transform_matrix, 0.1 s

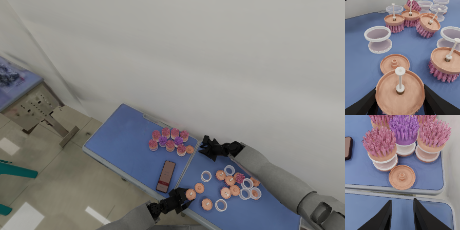R 533 -106 67, 31 68 -66, 91 -42 -1, 26. L 303 -31 32, 37 -85 -38, -92 -40 0, 50. Base. Camera 161 61 972, 56 -1 -83, -1 -100 0
right matrix: 0.280 0.908 0.310 0.533 0.599 -0.418 0.683 -0.106 0.750 -0.005 -0.661 0.067; gripper: 0.026
left matrix: 0.150 -0.915 0.374 0.303 -0.348 -0.403 -0.847 -0.031 0.925 -0.003 -0.379 0.032; gripper: 0.050
base: 0.000 0.000 0.000

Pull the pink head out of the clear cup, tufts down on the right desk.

right matrix: 0.288 0.907 0.306 0.531 0.605 -0.420 0.676 -0.107 0.742 -0.009 -0.670 0.058; gripper: 0.027
left matrix: 0.154 -0.914 0.375 0.303 -0.349 -0.405 -0.845 -0.029 0.924 -0.001 -0.382 0.025; gripper: 0.043
base: 0.000 0.000 -0.001
